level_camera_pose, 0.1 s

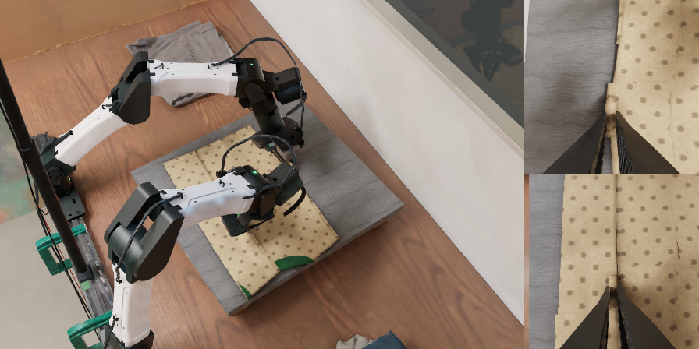R -50 1111 741, -25 87 43, 87 0 49, 11. L 60 1116 904, 35 86 -36, -84 12 -53, 12. Camera 1221, 0 79 61, 100 0 0
R488778435475587543587500549011 L515779476535586464416512447012

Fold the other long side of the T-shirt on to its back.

R484767433494584553585476547000 L515779476535586464416512447000
